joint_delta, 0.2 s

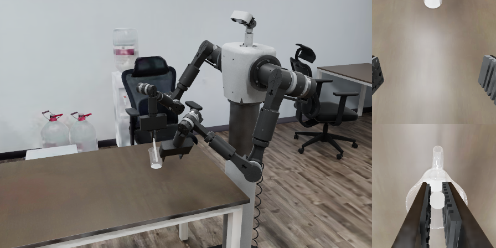R joints -58 86 62 -97 21 123 124, 462 -179 150, 0 0 -100, -100 0 0, 9. L joints -107 -86 121 -114 -45 97 40, 462 150 186, -1 -64 -77, -100 1 0, 80. Camera 949 1675 939, -32 -88 -34, -94 34 0

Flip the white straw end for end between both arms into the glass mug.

R487496496510496480496491
